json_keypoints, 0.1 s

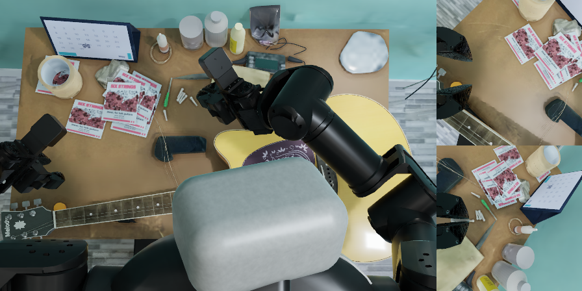R 409 74 169, 36 43 -83, 68 -73 -8, 3. L 220 403 170, 12 -12 -99, -71 -70 0, 36. Camera 99 31 1308, 16 1 -99, 4 -100 0
{"right": {"points": [366.0, 23.2, 268.8, 401.2, 82.6, 170.0, 416.6, 66.2, 168.2]}, "left": {"points": [205.6, 417.0, 287.8, 200.7, 383.2, 169.4, 240.2, 422.4, 169.7]}}

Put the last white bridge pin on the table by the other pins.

{"right": {"points": [380.0, 61.4, 220.6, 412.5, 121.5, 121.5, 427.1, 107.9, 120.0]}, "left": {"points": [205.9, 416.9, 287.9, 200.9, 383.1, 169.5, 240.6, 422.5, 169.8]}}
